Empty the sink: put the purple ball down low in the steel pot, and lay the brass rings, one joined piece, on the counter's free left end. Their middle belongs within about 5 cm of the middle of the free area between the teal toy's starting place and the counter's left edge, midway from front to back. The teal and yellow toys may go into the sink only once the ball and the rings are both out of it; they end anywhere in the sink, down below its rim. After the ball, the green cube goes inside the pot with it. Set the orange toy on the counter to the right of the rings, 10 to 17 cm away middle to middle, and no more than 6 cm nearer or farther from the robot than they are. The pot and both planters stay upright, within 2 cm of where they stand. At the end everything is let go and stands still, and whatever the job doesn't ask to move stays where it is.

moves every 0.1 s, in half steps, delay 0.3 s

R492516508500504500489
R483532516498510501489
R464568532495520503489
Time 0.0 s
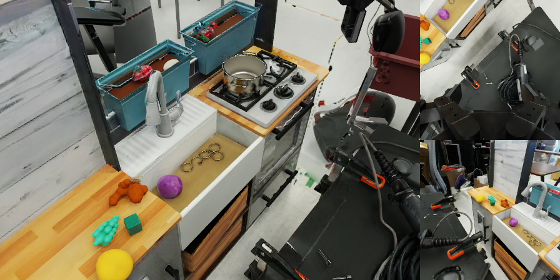C547 R551556339501600500600499509085

R453590541493530502500
R442616550491540504500
R437624553491546504500
R435630555488552505500
R433628554488556505500
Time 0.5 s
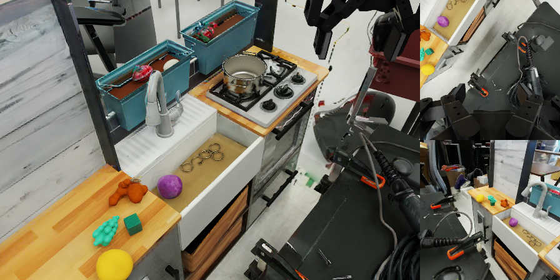C547 R543570347499600497600501491074

R435626555486558504500
R436626553486560504500
R433624554486562506500
R431622555488564507500
R427618561488564507500
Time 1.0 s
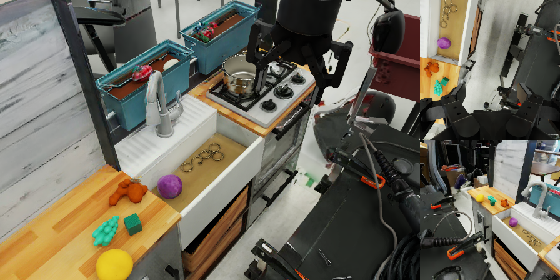C547 R529595360492599492588503453074

R427618563486564506500
R424614564486564506500
R422614563486564506500
R420612563488562505500
R421612561488560505500
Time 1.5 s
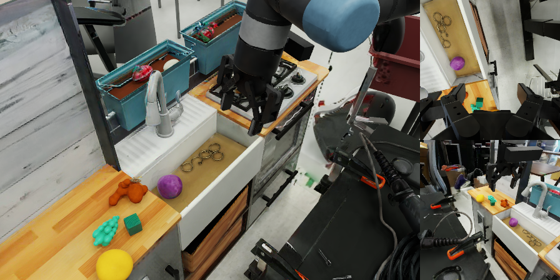C547 R511625376480597489550500413074

R423618551488558505500
R426624544488558505500
R431634531488554505500
R434638521490550506500
R445634505491540504500
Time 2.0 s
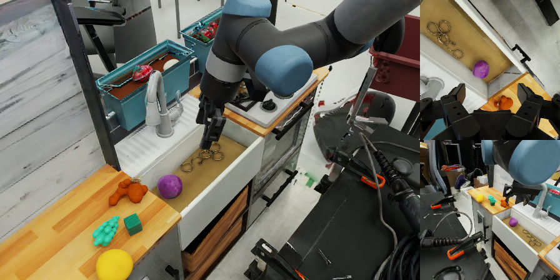C547 R495648389472596492508494401074

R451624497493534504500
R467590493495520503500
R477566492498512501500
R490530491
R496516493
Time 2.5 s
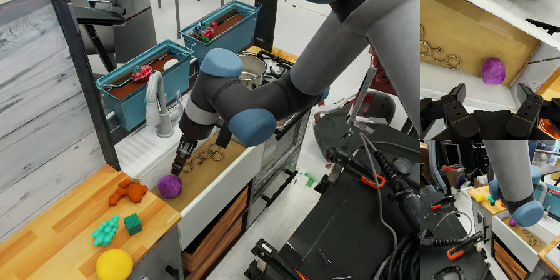C547 R482676393466594496474487404074

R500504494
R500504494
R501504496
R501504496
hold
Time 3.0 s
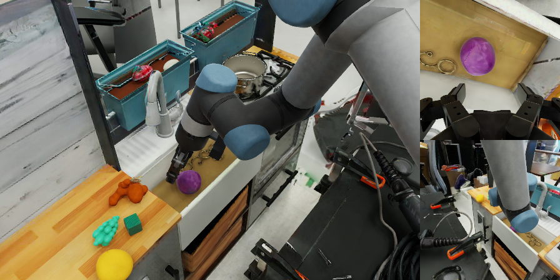C547 R480682393466594497471487405074

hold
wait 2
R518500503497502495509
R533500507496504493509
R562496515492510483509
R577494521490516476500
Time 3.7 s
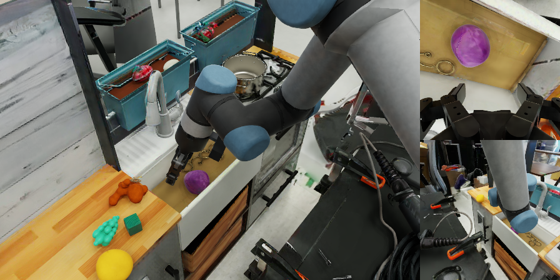C547 R480682392466594497471486405074

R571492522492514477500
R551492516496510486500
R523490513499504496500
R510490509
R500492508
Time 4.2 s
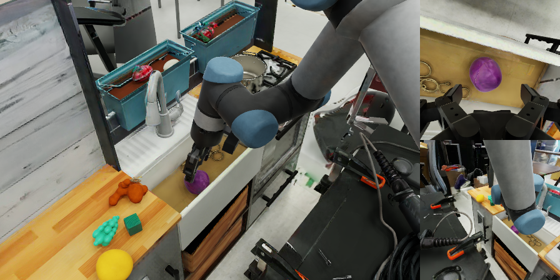C547 R494683394479598492462485409083

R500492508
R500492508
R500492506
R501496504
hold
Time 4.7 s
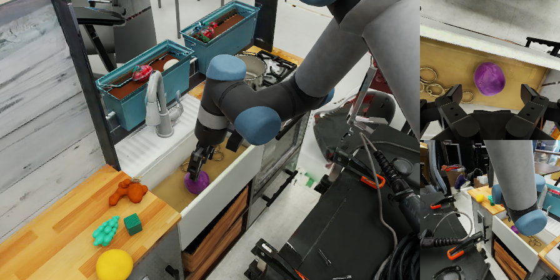C547 R496682395481598492460485409083

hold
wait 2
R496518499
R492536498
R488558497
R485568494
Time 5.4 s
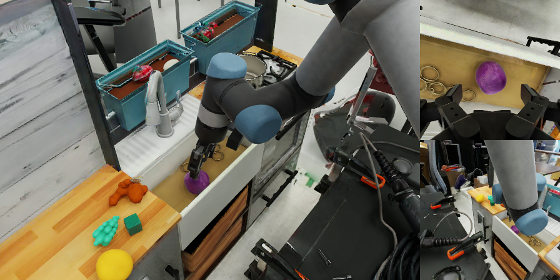C547 R496682396480598493460485410083

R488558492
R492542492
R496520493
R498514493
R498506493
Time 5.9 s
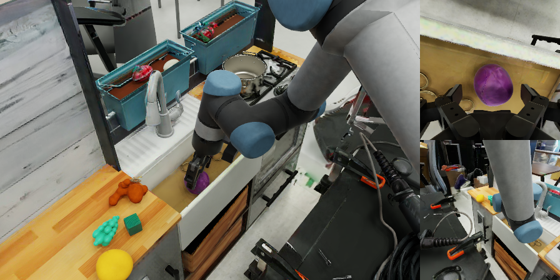C547 R494693396480598493460485410083

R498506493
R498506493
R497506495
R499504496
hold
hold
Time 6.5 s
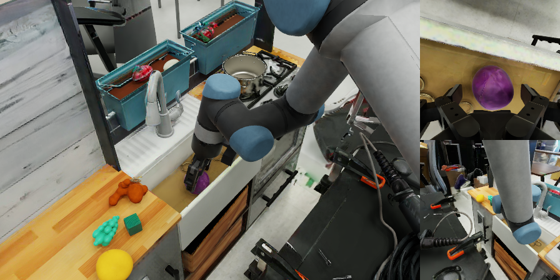C547 R493694395480598493460485410083

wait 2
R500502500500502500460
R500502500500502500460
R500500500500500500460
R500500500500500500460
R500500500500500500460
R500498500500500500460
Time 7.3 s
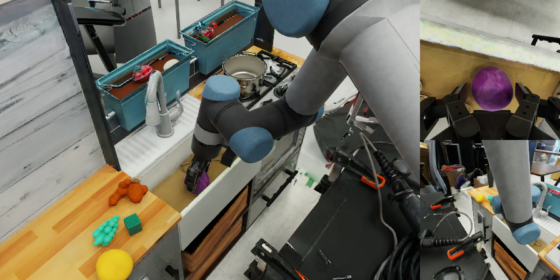C547 R493695395480598493459485410061

R500498500500500500460
R500498500500500500460
hold
hold
R504478501
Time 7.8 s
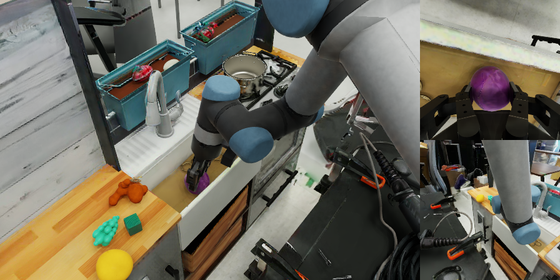C547 R493695395480598493460485410046

R507456504
R516416509501502498490
R523392513501506496490
R534368528502510494490
R540362544502512492490
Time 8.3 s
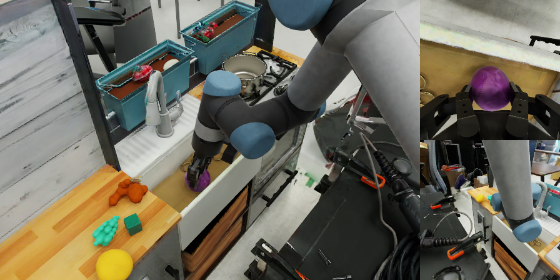C547 R494690395481598492460485410046

R549368572502514492490
R552380589503516490490
R556404611503516490490
R555420623503516490490
R558432635503518490490
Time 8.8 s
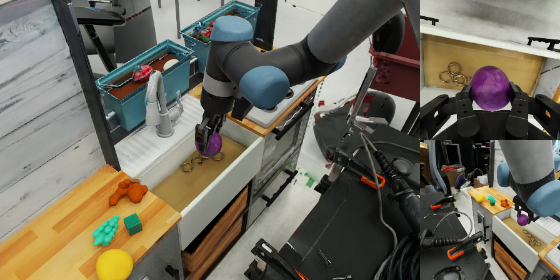C547 R502662403486599495452488413046

R558432636503518490490
R558436636503518490490
R558440635503516490490
R559450633503514490490
R559456631502514492490
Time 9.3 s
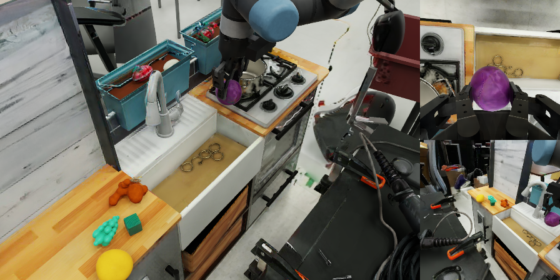C547 R514645431493600498441494420046

R548490605502510494490
R538514581501508496490
R522534541
R514532523
R507522506
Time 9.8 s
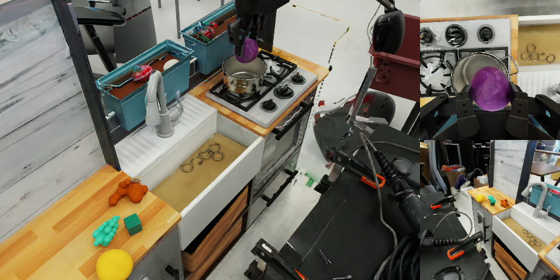C547 R525636458499600500433499426046

R505512504
R505504504
R505504504
R505504504
R503504503
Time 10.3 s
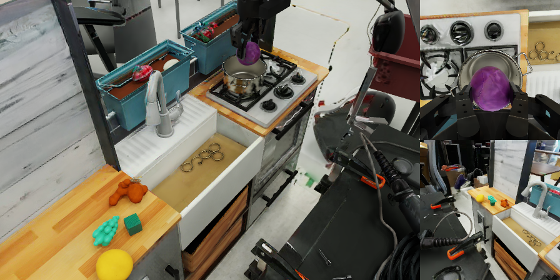C547 R527640462500600500432500427046

R503502503
hold
hold
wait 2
R499516498
R499532498
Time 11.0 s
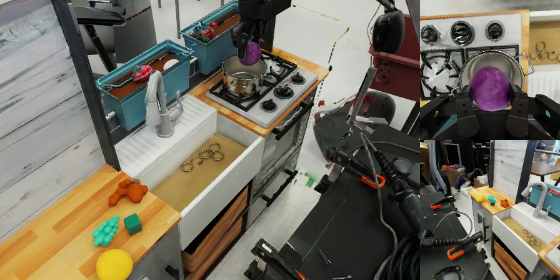C547 R528641462500600500432500427046

R499550496
R499556496
R499556496
R499554496
R499542496
R499532496
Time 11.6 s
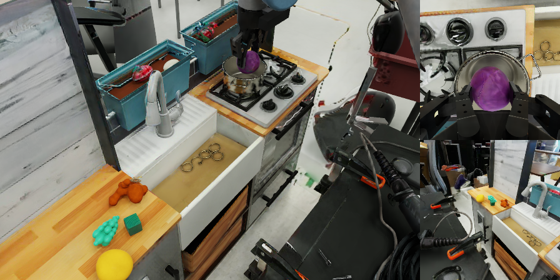C547 R528649462500600500432500427046

R499516496
R499508498
R499504498
R499502496
R499502496
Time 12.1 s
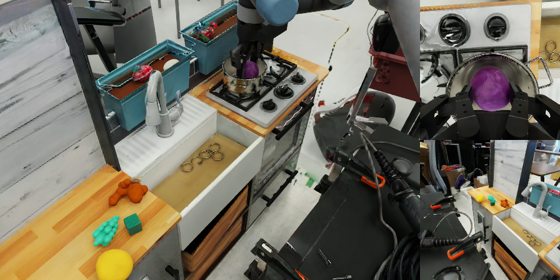C547 R528656462500600500432500427046

hold
hold
hold
R498498499500500500517
R498498499500500500517
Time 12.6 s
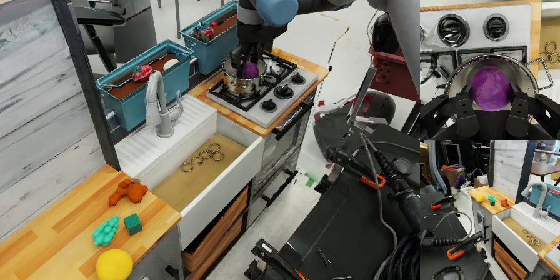C547 R528656462500600500432500427046

R498498499500500500517
R498496499500500500513
R498476499
R500456500
R494426490504502501500
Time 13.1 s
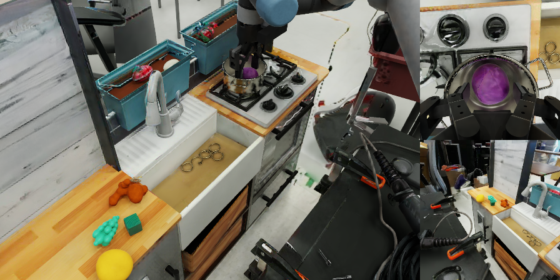C547 R528656462500600500432500427062

R489410480505502504500
R473428449507504506500
R459458424508502508500
R445508393509504511500
R439532383513504512500
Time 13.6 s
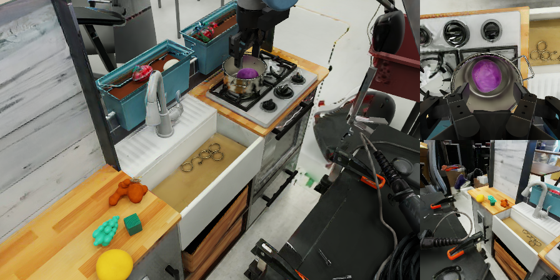C547 R526644459499600502431500428063

R435556376513506514500
R433560375515506514500
R432576388515506514500
R433586398515504514500
R438614433513504514500
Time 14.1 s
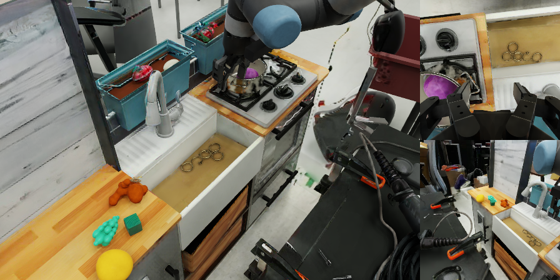C547 R514648435490599511428500430063

R442634455513504514500
R455640492510504509500
R462630510508504508500
R476596520505502505500
R484568514
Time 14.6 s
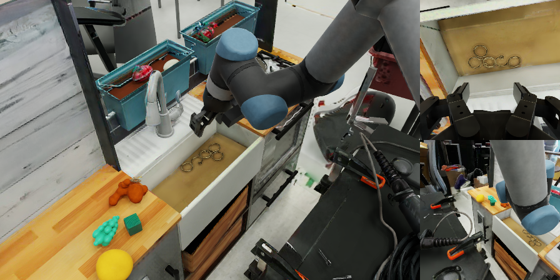C547 R498675417479595523426500433063

R492532506
R495516503
R498504499
R501504498
R501506498
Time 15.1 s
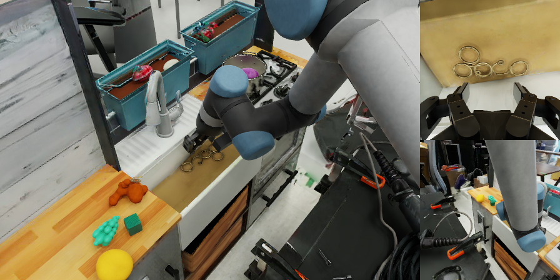C547 R495688421477594526425500434063

R501504498
hold
hold
hold
R500510500500500500460
R498522501500500500460
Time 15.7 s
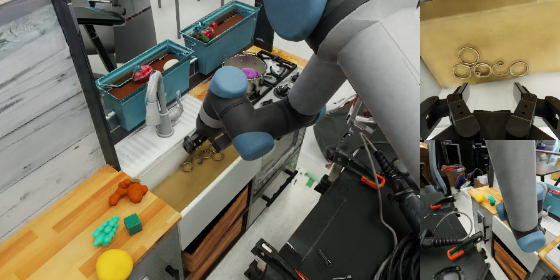C547 R495689421477594526425500434063

R498530501500500500460
R497530503500500500468
R499528502500500500482
R499526502500500500493
R500520500
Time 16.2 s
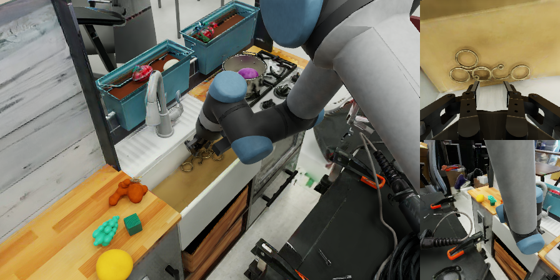C547 R495692421477594526425500434028

R499514502
R499506502
hold
hold
hold
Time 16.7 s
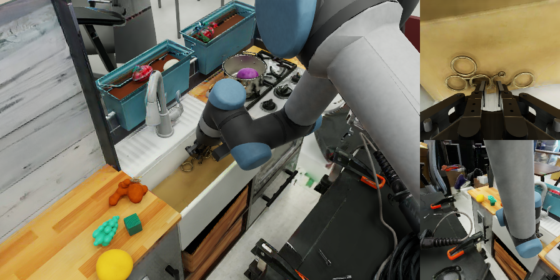C547 R495697421477594525425500434015

R500500500500500500484
R500500500500500500484
R500500500500500500485
R500500500500500500493
R500500500500500500492
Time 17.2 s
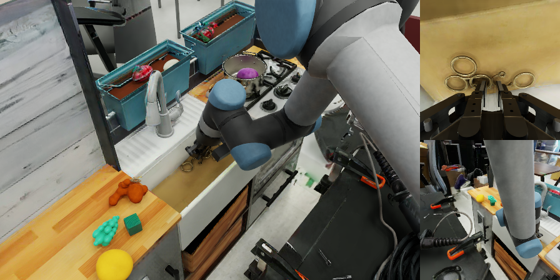C547 R494697421477594526425500434011

R500500500500500500492
R501480496
R504460493
R506418485
R507392481
R496368463
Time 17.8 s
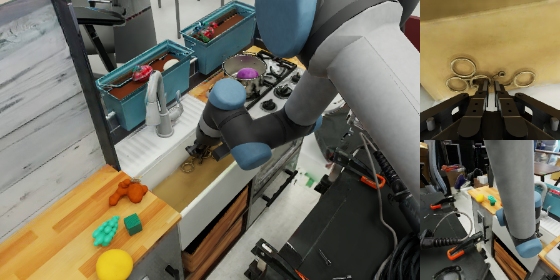C547 R495696421477594525425500434008

R485366450
R461380423501500502492
R447398408
R427430390501498504492
R420446386
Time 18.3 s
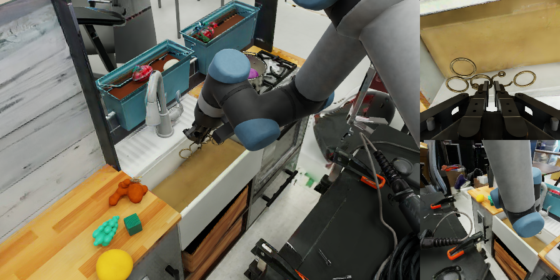C547 R493669411477594525425500434008

R414462383
R414462385501500502492
R414466385
R414466383501500504492
R414466383
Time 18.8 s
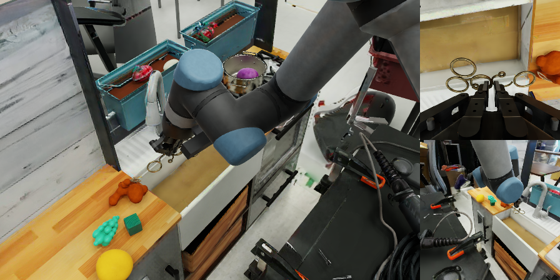C547 R477658388475593525426498433008

R414464385501500504492
R410464384
R408462383501498504492
R408462383
R411460386503498505492
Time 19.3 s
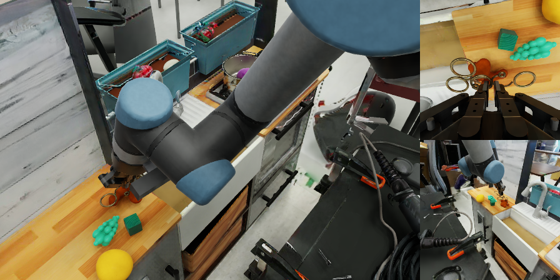C547 R455652358473593525426496433008

R409468387
R406476391
R408512412501500502492
R412542434
R424586475499500502492
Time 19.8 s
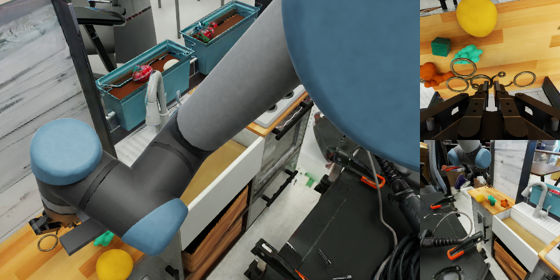C547 R437646334471592526427495432008

R432608500
R453610520499500502492
R463594523
R481558517
R486536513
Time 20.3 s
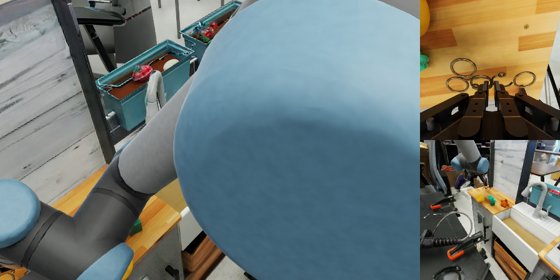C547 R419661325469592525427494432008

R496512507
R498504506
R501498504
R501498504
R499498504
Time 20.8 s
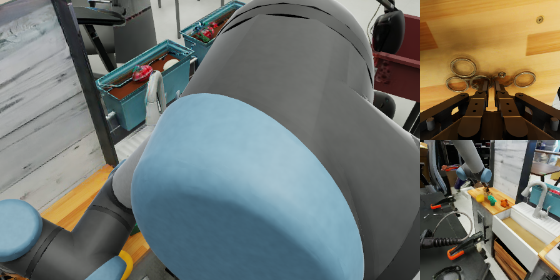C547 R415672327469592525427494432008

R501498504
R499498504
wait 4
R500498500500500500540
R500498500500500500540
R502484501500500500540
R502472501500500500540
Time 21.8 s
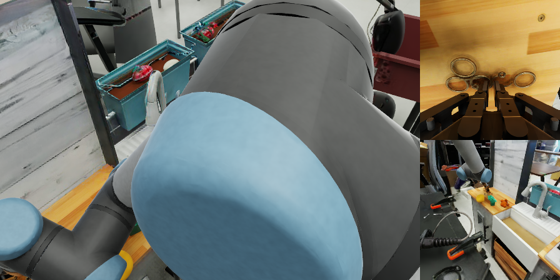C547 R415672328469591526427494432008

R528462497497496495540
R553462496493492488540
R597458496486482475532
R620452494480476467521
R635452492477472463510
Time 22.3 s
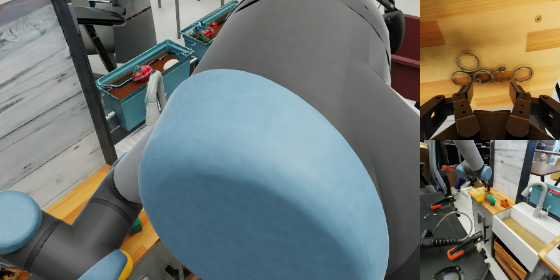C547 R419667327471593523428495430064

R633454493477472464500
R614464494481476470500
R595470495486482477500
R559488496493492488500
R535500499495496495500
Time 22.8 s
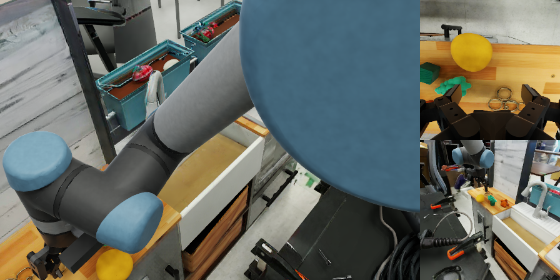C547 R445659326492600505442500419085

R513506499
R506502500
hold
hold
hold
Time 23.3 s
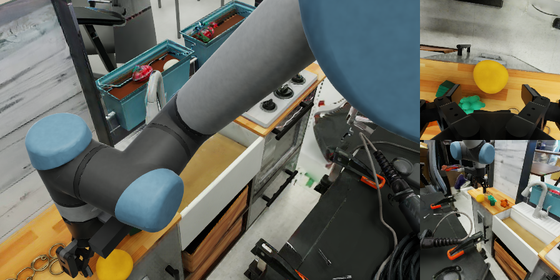C547 R455657326500600500447500415084

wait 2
R501520498502494501500
R501542498502490501500
R503570497500492500500
R503582497
R501568498
R498548499
R498522499
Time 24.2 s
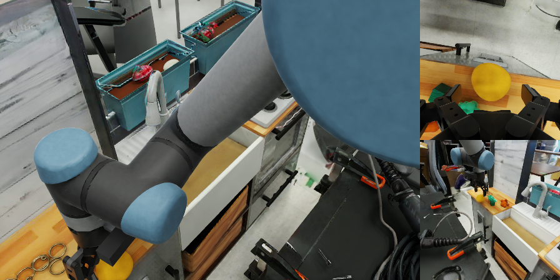C547 R456665325500600500450500413084

R500514500
R500506500
R498506499
R500506500
R501506498
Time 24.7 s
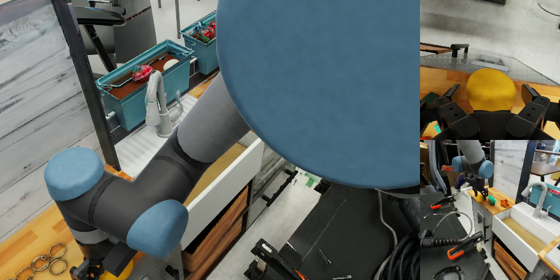C547 R456672325500600500450500413084

hold
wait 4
R500500500500500500460
R500500500500500500460
R500500500500500500460
R500500500500500500460
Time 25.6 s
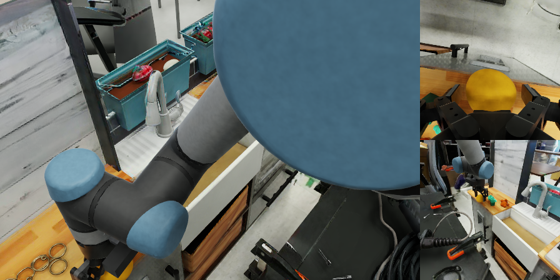C547 R456673325500600500450500413084

R500500500500500500460
R500500500500500500460
R500500500500500500460
R500478500500500500460
R500458500
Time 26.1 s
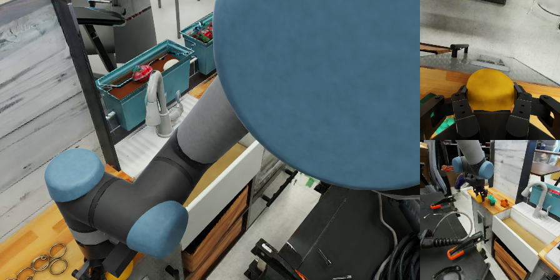C547 R456673325500600500450500413054

R505438512
R511434522
R531448561
R548466590
R564492620
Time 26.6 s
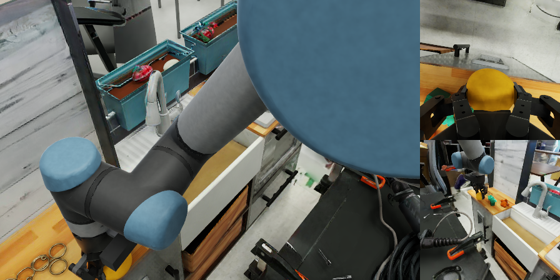C547 R457666326500600500450500413054

R567502625
R571512632
R574518631
R574522631
R574522629
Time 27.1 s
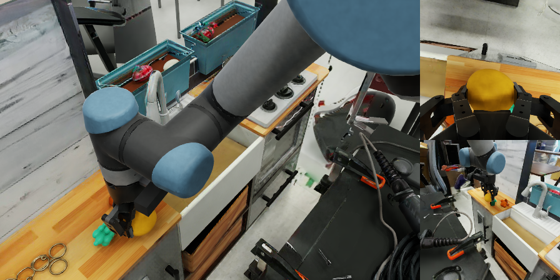C547 R468662348500600500450500413054

R574522631
R573522632
R571528632
R570532629
R567556618
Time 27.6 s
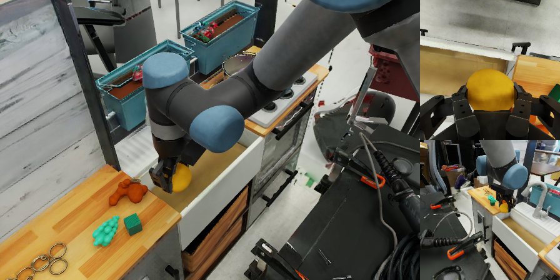C547 R486667380500600500450500413054

R562578606
R546596573
R532600548
R517582521
R511562513
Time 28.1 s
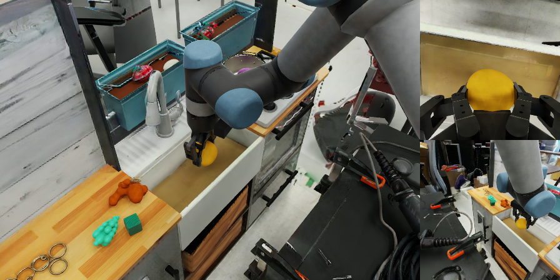C547 R499679403500600500450500413054

R505536505
R505528505
R503512505
R503506505
R501498504
